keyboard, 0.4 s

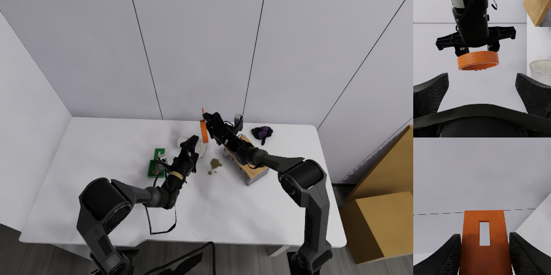R 12 763 608, -59 16 79, 13 99 -10, 43. L -32 760 477, 43 6 90, -1 100 -7, 99. Camera 977, 1 83 56, 100 -1 0

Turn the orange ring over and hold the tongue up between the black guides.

R> x11 L> d4 r2 w8 k2 l6
